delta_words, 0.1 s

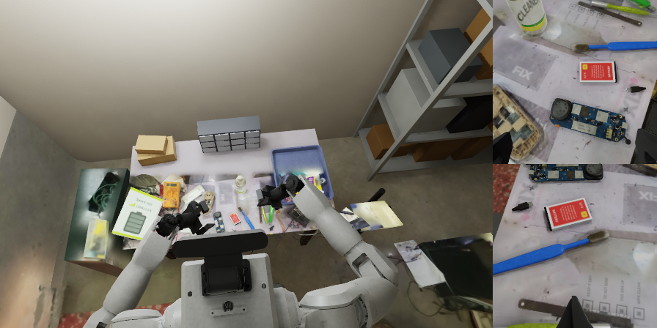R 32 1245 453, -68 71 -17, -24 0 97, 0. L -194 1202 389, 60 71 38, 51 3 -86, 89. Camera 1325, -2 88 47, 100 2 0

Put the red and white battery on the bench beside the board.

R right 0 L right 6 down 4 near 6 tipnear 1 cw 1 tipright 1 open 1
